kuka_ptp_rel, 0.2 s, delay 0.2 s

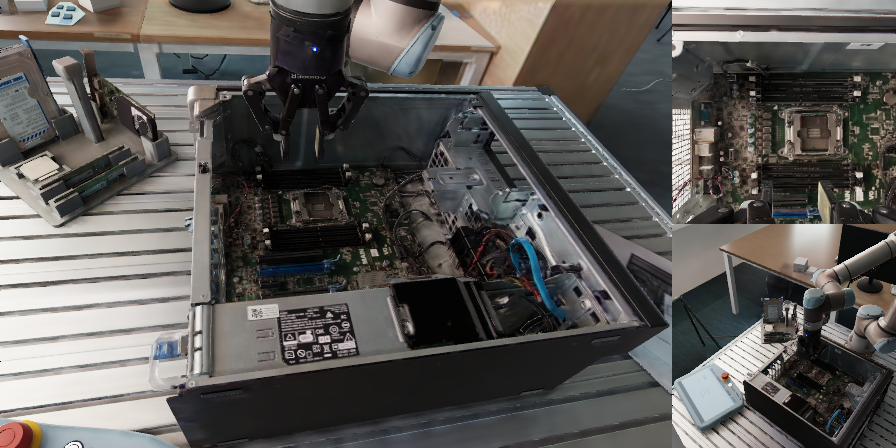R joints 55 -103 126 -112 -90 -33, 368 -93 173, -2 3 -100, 3 100 3, 36. Camera 766 -171 493, -63 22 -75, 19 97 13

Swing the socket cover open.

PTP_REL {A1 0.09, A2 3.44, A3 2.39, A4 -6.18, A5 -0.09, A6 -0.17}
GRIP(28.3)
